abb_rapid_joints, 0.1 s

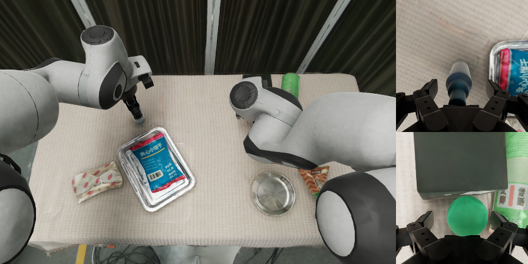R joints 2 35 7 -114 -62 151 13, 633 -179 38, 31 -32 -90, 2 -94 34, 85. L joints 17 26 -18 -116 12 140 6, 603 252 105, 0 0 -100, -85 -52 0, 72. Camera 205 12 871, 39 3 -92, 6 -100 0
T_ROB_R: MoveAbsJ [2.0,35.2,7.3,-113.9,-61.9,151.0,12.9], vmax, fine, tool0;
T_ROB_R: g_MoveTo 84.9;
T_ROB_L: MoveAbsJ [17.2,25.8,-17.9,-115.5,11.8,139.8,5.7], vmax, fine, tool0;
T_ROB_L: g_MoveTo 72.4;

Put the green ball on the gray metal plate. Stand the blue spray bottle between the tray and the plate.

T_ROB_R: MoveAbsJ [2.6,35.6,6.4,-113.8,-62.7,152.6,14.1], vmax, fine, tool0;
T_ROB_R: g_MoveTo 81.7;
T_ROB_L: MoveAbsJ [16.1,27.0,-17.1,-114.0,11.9,139.4,4.8], vmax, fine, tool0;
T_ROB_L: g_MoveTo 68.4;
